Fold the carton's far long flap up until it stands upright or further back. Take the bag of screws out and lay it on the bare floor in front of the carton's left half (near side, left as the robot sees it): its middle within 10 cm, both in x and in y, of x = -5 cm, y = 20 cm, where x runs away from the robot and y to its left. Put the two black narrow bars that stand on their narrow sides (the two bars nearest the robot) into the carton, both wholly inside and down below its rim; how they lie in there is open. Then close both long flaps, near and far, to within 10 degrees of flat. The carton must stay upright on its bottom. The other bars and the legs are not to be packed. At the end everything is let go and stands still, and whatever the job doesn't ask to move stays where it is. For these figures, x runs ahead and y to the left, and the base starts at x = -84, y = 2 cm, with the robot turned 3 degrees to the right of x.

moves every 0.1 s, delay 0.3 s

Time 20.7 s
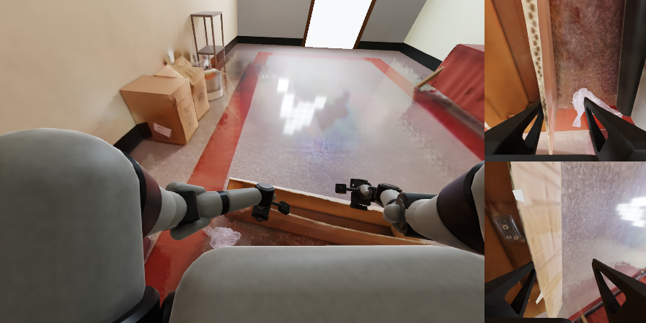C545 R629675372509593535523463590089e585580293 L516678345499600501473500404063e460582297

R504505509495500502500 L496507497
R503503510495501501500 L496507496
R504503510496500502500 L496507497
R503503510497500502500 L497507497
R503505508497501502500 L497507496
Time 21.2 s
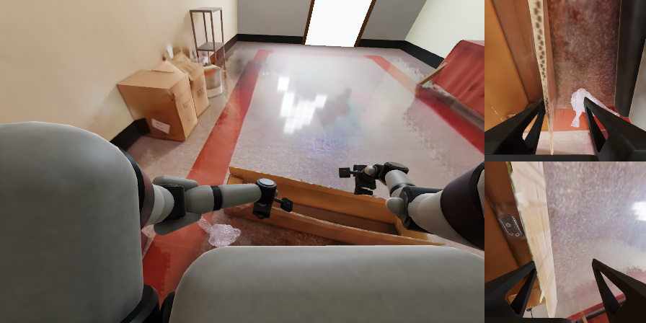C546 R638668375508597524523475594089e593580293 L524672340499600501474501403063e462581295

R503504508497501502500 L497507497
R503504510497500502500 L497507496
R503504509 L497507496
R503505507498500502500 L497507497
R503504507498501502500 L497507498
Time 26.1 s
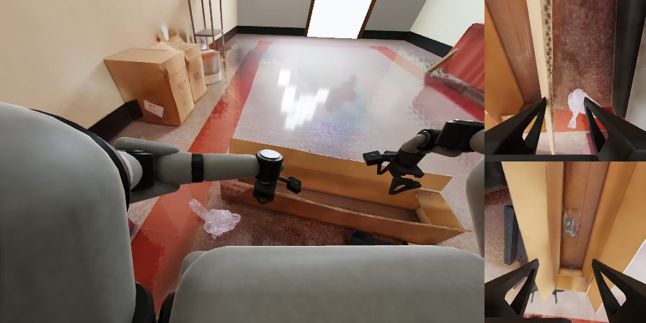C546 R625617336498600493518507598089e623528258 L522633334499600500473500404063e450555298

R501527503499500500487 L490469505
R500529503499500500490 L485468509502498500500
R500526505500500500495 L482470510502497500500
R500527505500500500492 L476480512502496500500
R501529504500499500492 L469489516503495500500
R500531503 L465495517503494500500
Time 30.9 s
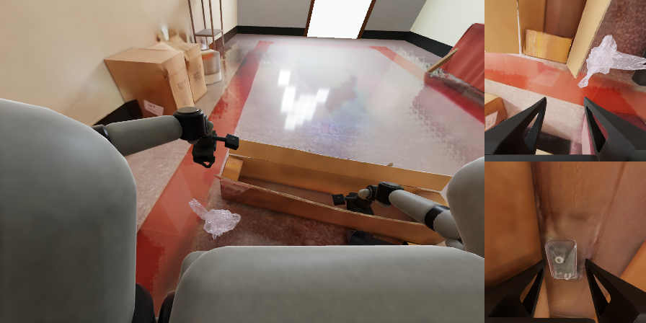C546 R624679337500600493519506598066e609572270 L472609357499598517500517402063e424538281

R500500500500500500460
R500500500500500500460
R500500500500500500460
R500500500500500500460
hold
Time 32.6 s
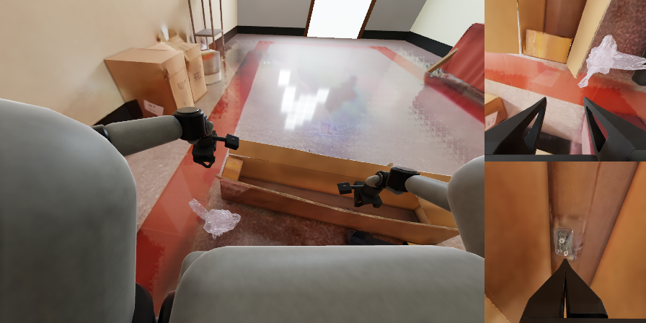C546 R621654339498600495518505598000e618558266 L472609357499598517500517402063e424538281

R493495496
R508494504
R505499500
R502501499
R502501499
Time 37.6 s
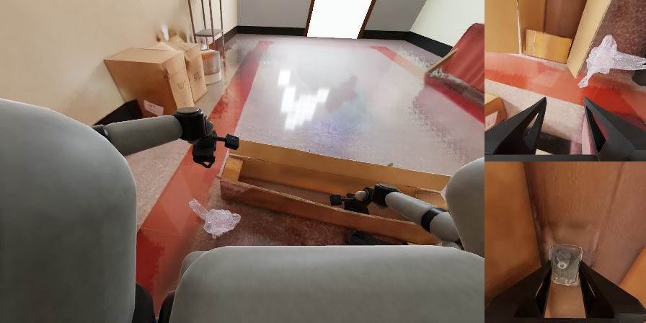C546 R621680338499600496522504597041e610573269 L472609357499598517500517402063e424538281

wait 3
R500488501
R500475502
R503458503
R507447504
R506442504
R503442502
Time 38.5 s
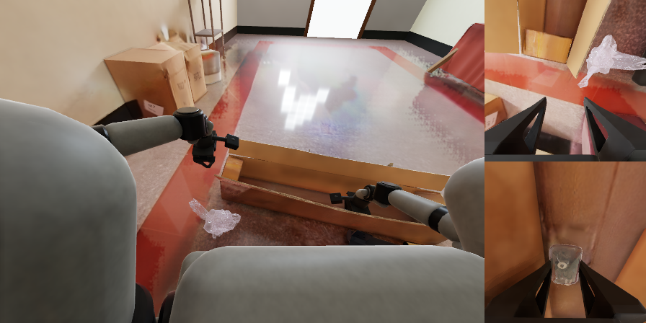C546 R619672338497600496522504598041e613567267 L472609357499598517500517402063e424538281

R495445497500499498490
R489447494500498498490
R484449490501498499490
R481450489501498499490
R475456488502497498490
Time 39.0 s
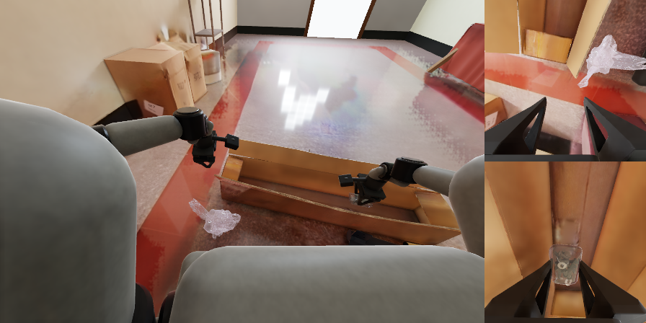C546 R616641338498600498519503598041e621545262 L472609357499598517500517402063e424538281

R468461487502497499490
R465475487501498500490
R469485489500499499490
R469492488500498499490
R480495493
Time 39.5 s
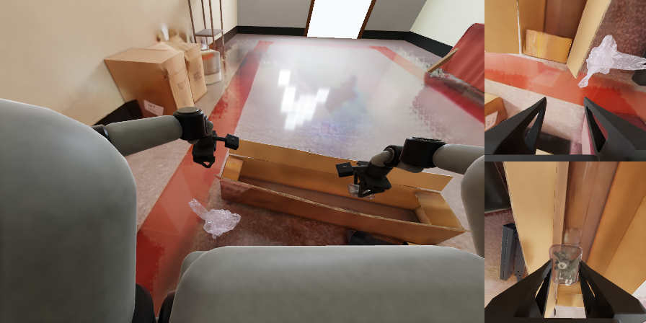C546 R602623333499600500514500599041e623531258 L472609357499598517500517402063e424538281

R480498494
R475501491500500499490
R461501488500497501490
R475501494
R478500494e495502508
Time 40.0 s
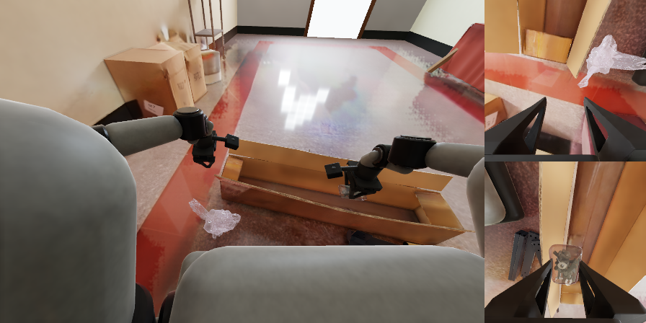C546 R587621328500600500513500599041e622530258 L472609357499598517500517402063e424538281

R473501491500499499490e494503511
R464498493
R477495502502498500490
R477498497
R472501490500498499490
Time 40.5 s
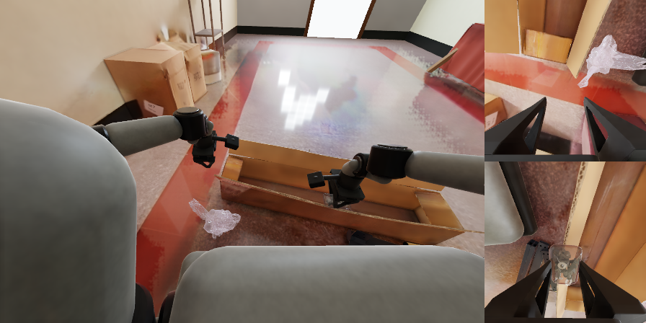C546 R575622323500600499511501599041e621533262 L472609357499598517500517402063e424538281

R459501486500497501490e489508519
R473499494e491499515
R478497500502499500490
R475498498502499499490
R462502489500497501490
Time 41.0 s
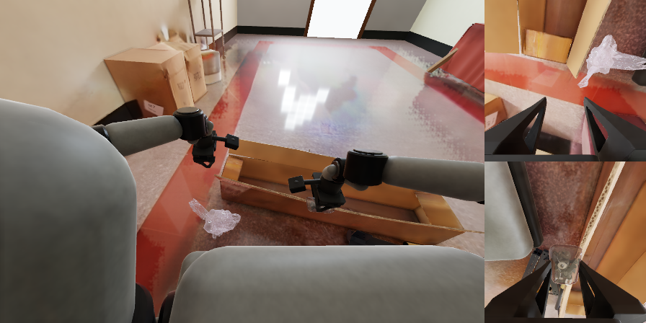C546 R560621318500600499507501600041e617539269 L472609357499598517501517402063e424538281

R474500493
R478507497e487508517
R476514496501499499490e483514521
R468519490
R474525495
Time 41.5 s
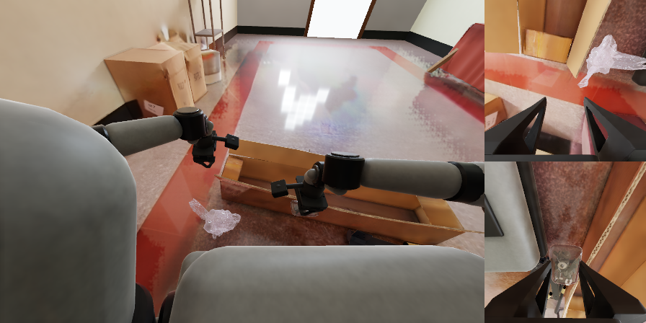C546 R549622317500600501506499600041e612544276 L472609357499598517500517402063e424538281

R484533498
R488537498
R492523497
R493523497e491512504
R495530500e491515503
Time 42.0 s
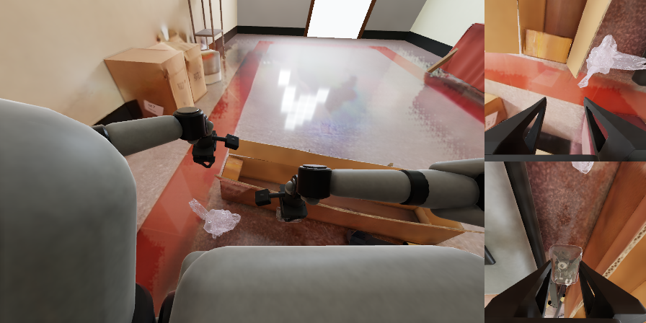C546 R539635315500600501505499600041e605554283 L472609357499598517500517402063e424538281

R495537498
R495524496
R496524497
R498530500
R500538500
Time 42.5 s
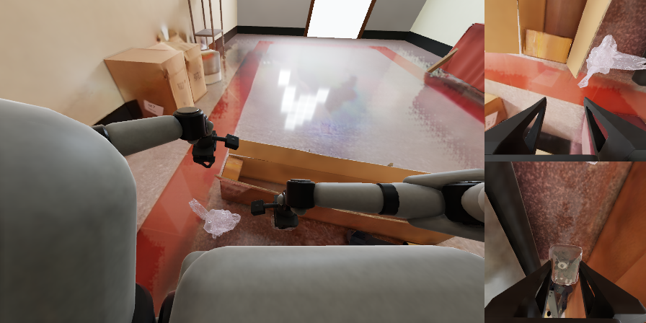C546 R536650314500600499505501600041e600563283 L472609357499598517500517402063e424538281

R499524497
R498522500
R497528502
R500533500
R499524495
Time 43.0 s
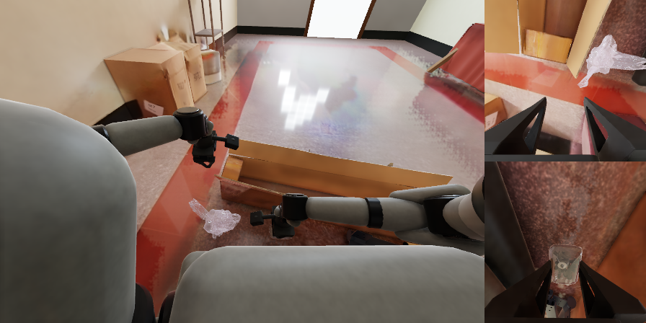C546 R536662314500600500504500600041e597570281 L472609357499598517500517402063e424538281

R497518500
R498516503
R499515503
R499512500
R498510498
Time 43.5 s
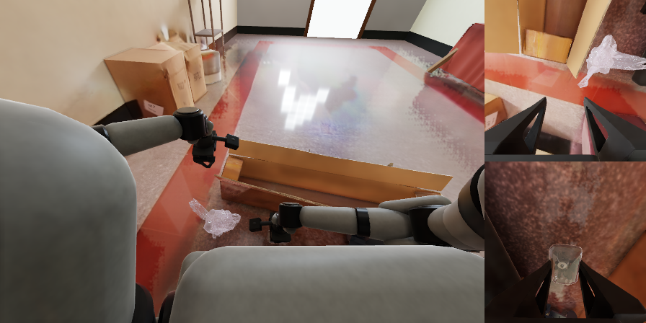C546 R537674314500600500504500600041e594576280 L472609357499598517500517402063e424538281

R499508501
R499508502
R499508501
R499508501
R499507501
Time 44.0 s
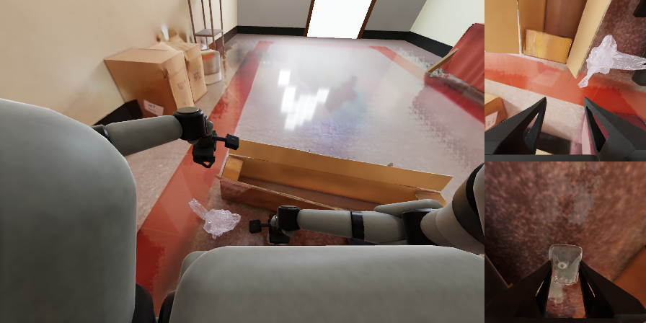C546 R537678314500600500504500600041e592578280 L472609357499598517500517402063e424538281

R499504502
R499501501
hold
hold
hold
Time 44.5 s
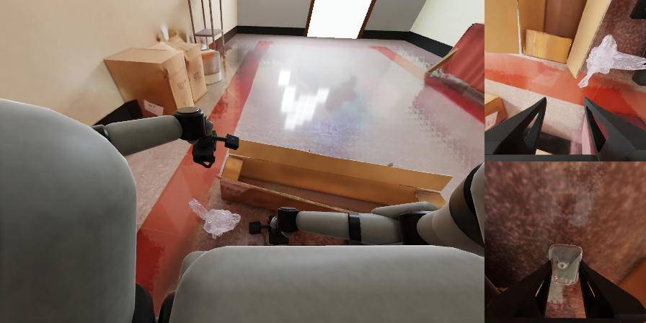C546 R536681314500600499504501600041e591580279 L472609357499598517500517402063e424538281

hold
hold
hold
R500501500500499500518
R500501500500500500518
R500501500500500500516
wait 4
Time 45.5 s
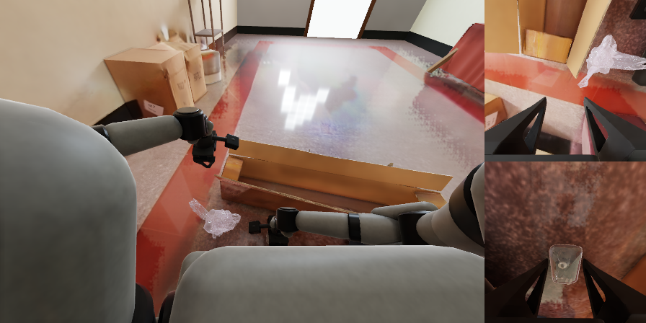C546 R536681314500600500504500600057e592579279 L472609357499598517500517402063e424538281

R500487500
R500473500
R499455500
R504447500
R505443499
R506443498
R506443497
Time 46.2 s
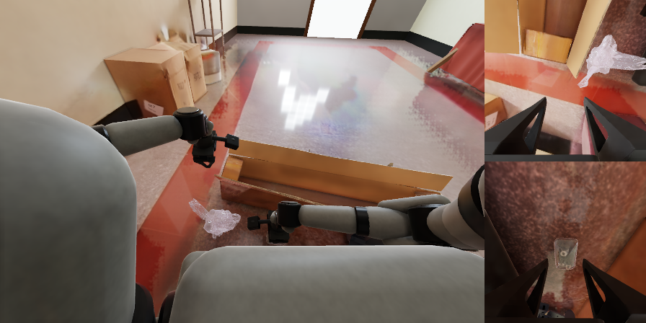C546 R535665314499600501504499600057e596572281 L472609357499598517500517402063e424538281

R506443497
R511444493
R516445490499502499500
R525462486499505499500
R529477485499506499500
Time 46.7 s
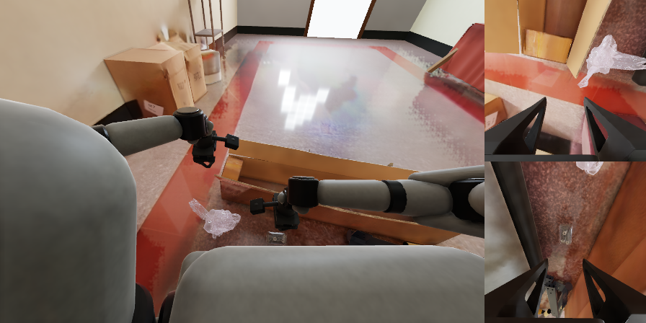C546 R536635313499600501503499600057e604556282 L472609357499598517500517402063e424538281

R533485482499506499500e521470476
R521491487499504500500e512475485
R522494491501504499500
R526498485500505500500
R534500479498507500500
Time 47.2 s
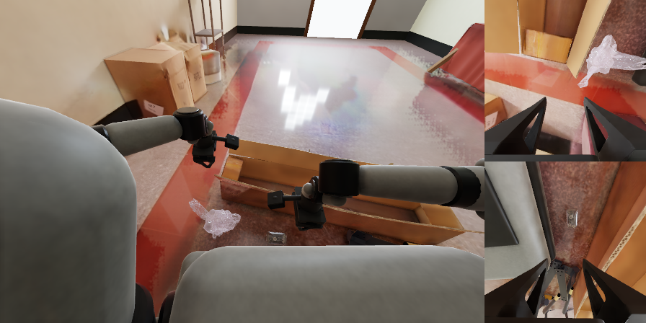C546 R549622306500600500512500599057e613541274 L472609357499598517500517402063e424538281

R524501485498505500500e508475479
R524500486499505500500
R527499487501505500500
R537500481500507499500
R522500485499505500500
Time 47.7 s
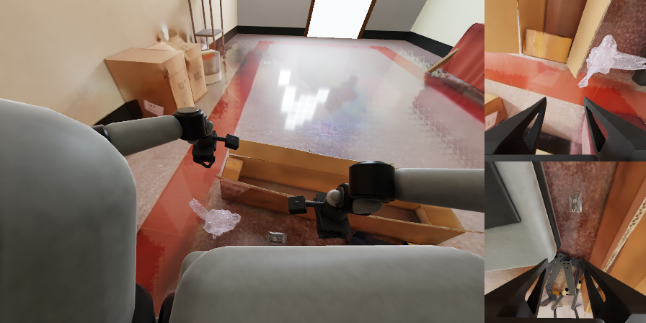C546 R560622300499600500519500598057e618530262 L472609357499598517500517402063e424538281

R523498489500505499505
R526499485500505500505e495474473
R535500481500507500500e493470465
R527497494502506499500
R524497494501505499500
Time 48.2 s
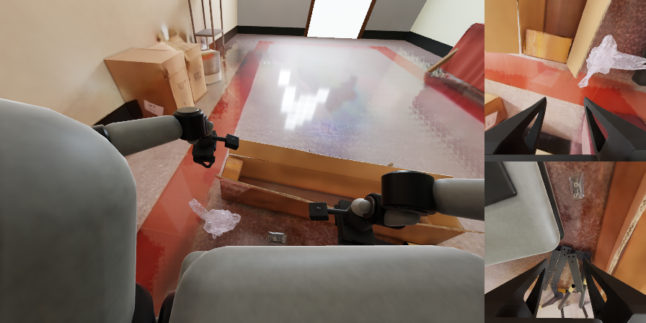C546 R574623291499600499527501596061e619519250 L472609357499598517501517402063e424538281

R526500484500505500500
R535501479499507499500
R526500487499506499500
R524500488500505500500
R526500485500505501500
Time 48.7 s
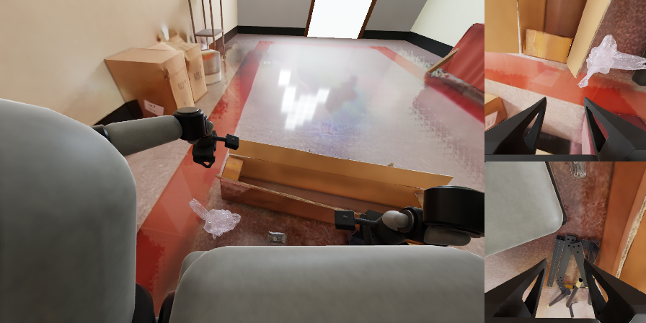C546 R588622285500600501537499593062e616509236 L472609357499598517500517402063e424538281

R536500479499508499500
R525500487500505499500e492498477
R522500486500504500505e492500477
R526497492502504500505
R534497490502506499500
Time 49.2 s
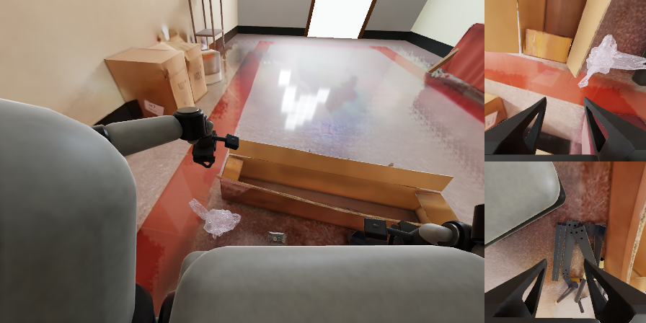C546 R602623276501600499547500589062e612504226 L472609357499598517501517402063e424538281

R524500487499505499500
R520505487499504500500
R522510484500504501500
R531512479500506500500
R517509483499505501500
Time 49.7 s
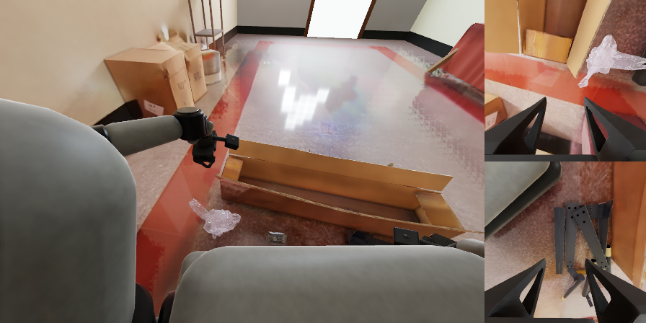C546 R613622272501600501552499586066e609503219 L472609357499598517500517402063e424538281

R512515486499503501500
R511524487
R515531480499502500500
R507520488
R503521491
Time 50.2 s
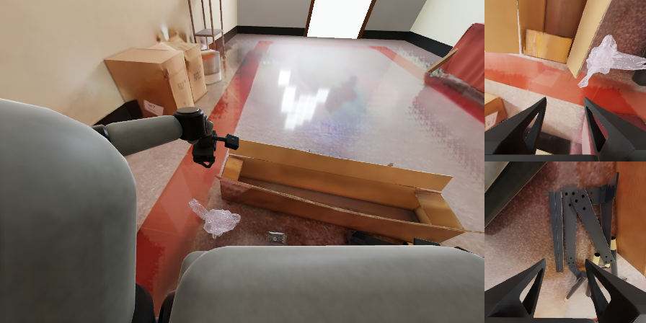C546 R626630264502600502557498582066e610504222 L472609357499598517500517402063e424538281

R503524492
R503526488
R500521489
R500516493
R500513494
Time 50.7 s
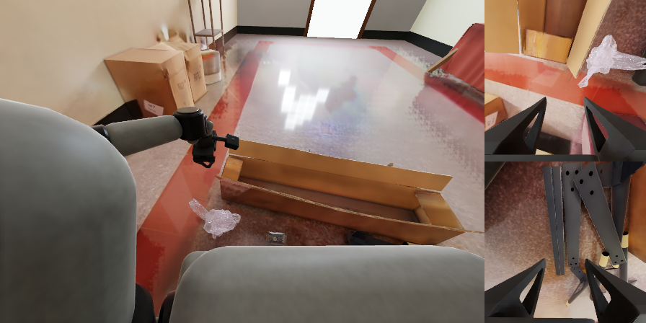C546 R630641259502600502558497582066e615509232 L472609357499598517500517402063e424538281

R500511494
R500510495
R500509496
R499508496
R500508496
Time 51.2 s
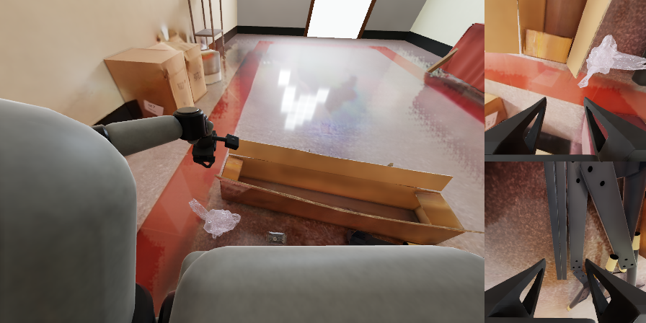C546 R631647257502600501557498582066e617514239 L472609357499598517500517402063e424538281

R500508497
R500505498
R498502499
hold
hold
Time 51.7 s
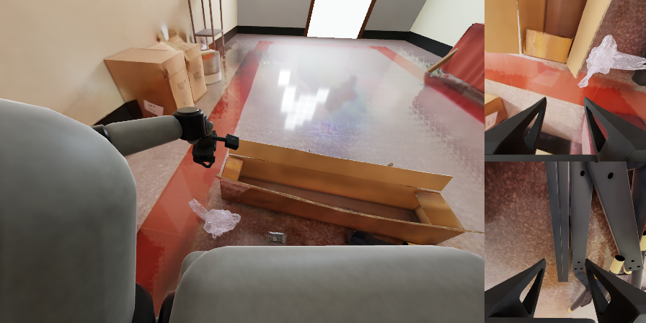C546 R632650255501600501557499582066e618517242 L472609357499598517500517402063e424538281

R497513499
R495524497500500501500
R492534495498499502500
R492534497499499502500
R493530498
R494517496
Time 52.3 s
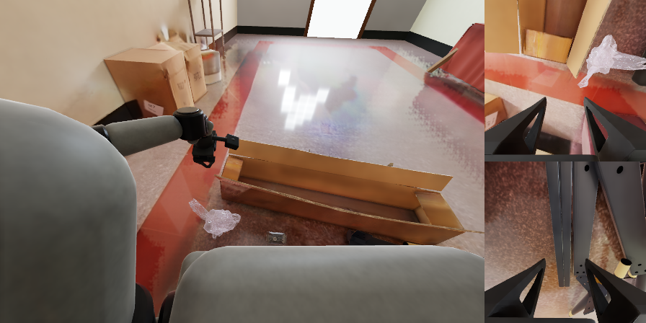C546 R631657254501600500557499582066e619522246 L472609357499598517500517402063e424538281

R497513498
R499514500
R500515501
R496513499
R499510500
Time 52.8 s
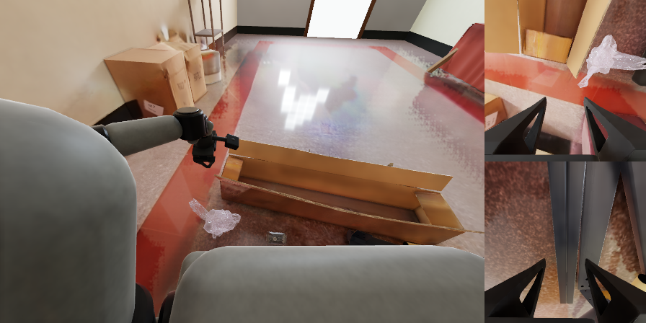C546 R630667253501600500557499582066e620533253 L472609357499598517500517402063e424538281

R499508501
R498508501
R498509501
R499509500
R499507500
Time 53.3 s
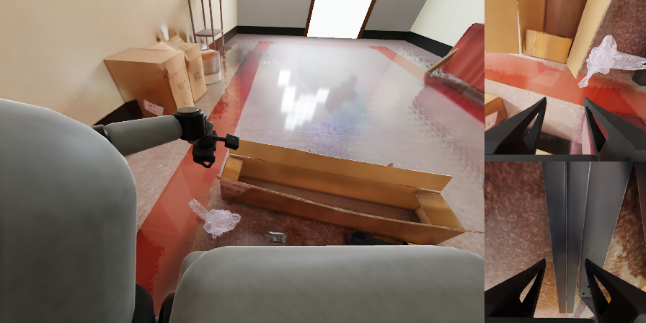C546 R630672253500600500556500583066e620538255 L472609357499598517500517402063e424538281

R499504500500500501460
R499501501500500501460
R500501501500500500460
R499501500500500500460
R499501500500500500460
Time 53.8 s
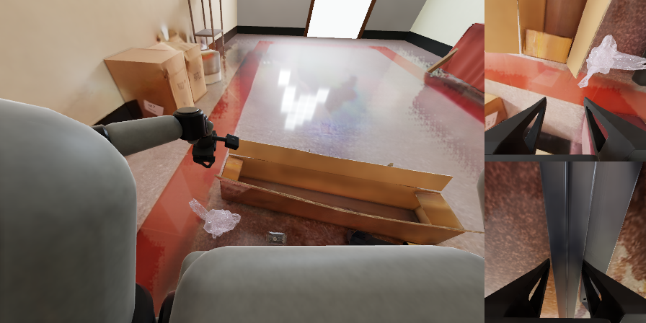C546 R630674253500600500556500583041e620540255 L472609357499598517500517402063e424538281

R499501500500500500460
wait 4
R499487501
R500473501
R503455504
R514444504
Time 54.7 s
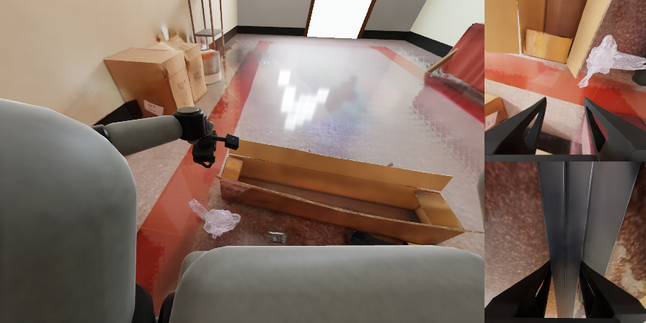C546 R628673253499600500556500583041e619536253 L472609357499598517500517402063e424538281

R512440510501500497490
R506441517501499498490
R501446529502497499490
R500449536502496498490
R498452541502496498490
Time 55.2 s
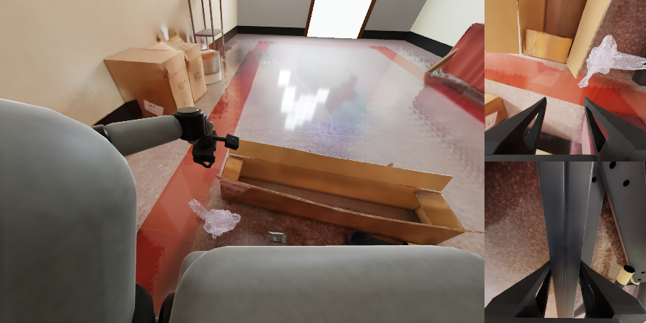C546 R627649256498600498555503584041e618517241 L472609357499598517500517402063e424538281

R495454544503495499490
R494458544503495499490
R493462545502495498490
R492472542502495498490
R491480539502496499490
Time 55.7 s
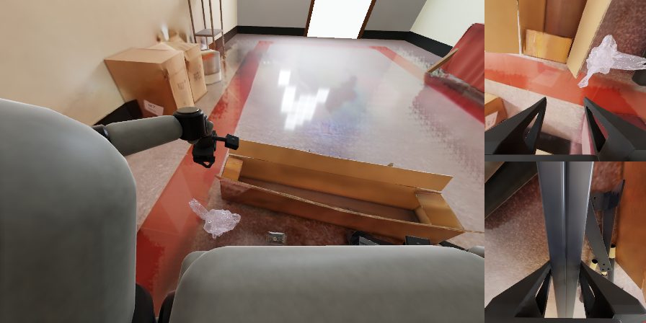C546 R623626274498600498547503588041e613505226 L472609357499598517500517402063e424538281

R490486535501496500490
R493490525
R492493527501498499490
R490495531500498499490
R487494539501497500490
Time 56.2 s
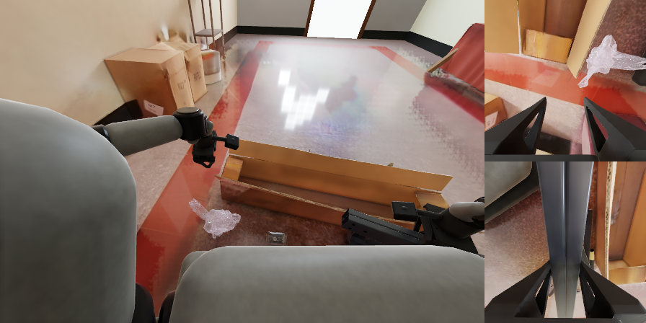C546 R618617291499600499540501591041e613505229 L472609357499598517500517402063e424538281

R491495528
R493498524501498500490
R493499527
R490497538501498499490
R490496529502497499490
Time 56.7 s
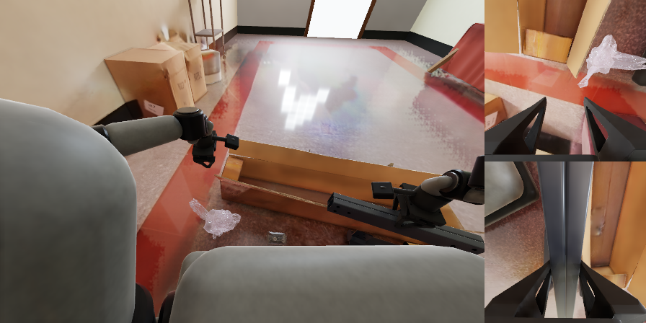C546 R613616304499600498538502593041e615507239 L472609357499598517501517402063e424538281

R491498526501498500490
R492499529500499500490
R490496539501498499490e503514526
R490495528502497500490e503511516
R490499523
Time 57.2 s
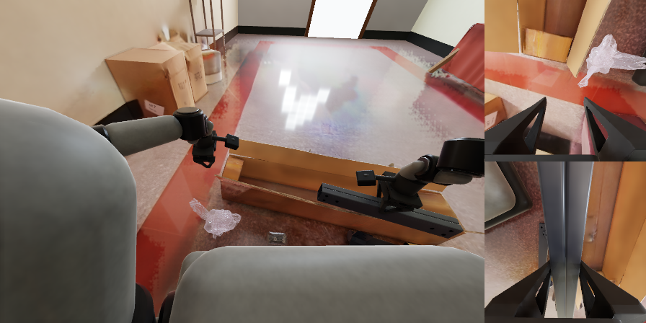C546 R608617317499600498535502594041e616511250 L472609357499598517500517402063e424538281

R491502524499498499490
R488499537
R491493532503497499490
R492498529502497499490
R492505529
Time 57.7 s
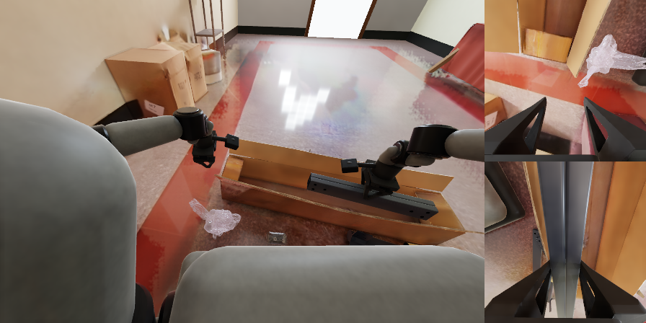C546 R602617331499600497532503595041e616517261 L473609357499598517500517402063e424538281

R490505539502497499490
R490499528502497500490
R493509520
R496521519501499500490
R497528522
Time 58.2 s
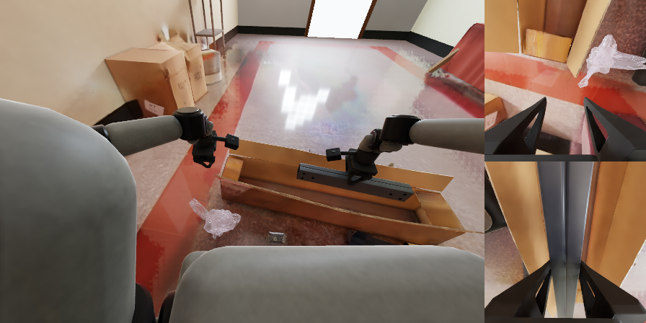C546 R596620345499600498527502596041e613524272 L472609357499598517501517402063e424538281

R494515516
R495515512503498500490
R500522511503499499490
R504532508
R502522504
